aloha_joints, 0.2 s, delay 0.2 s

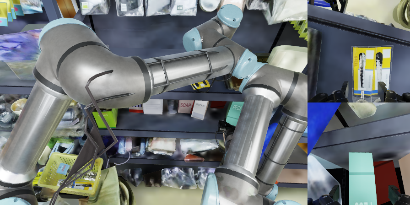R joints 63 -12 131 -276 -83 -3, 526 -400 103, 87 -30 -39, 33 94 0, 87. L joints 35 -48 61 -111 -73 -66, 623 -221 351, 31 6 -95, -20 98 0, 56. Camera -112 -6 958, 67 0 -75, 0 -100 0
[0.602, -0.833, 1.070, -1.937, -1.279, -1.156, 0.63, 1.103, -0.206, 2.294, -4.825, -1.451, -0.046, 1.00]

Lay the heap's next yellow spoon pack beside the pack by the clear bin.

[0.596, -0.790, 1.025, -1.872, -1.263, -1.159, 0.64, 1.103, -0.206, 2.294, -4.825, -1.451, -0.046, 1.00]
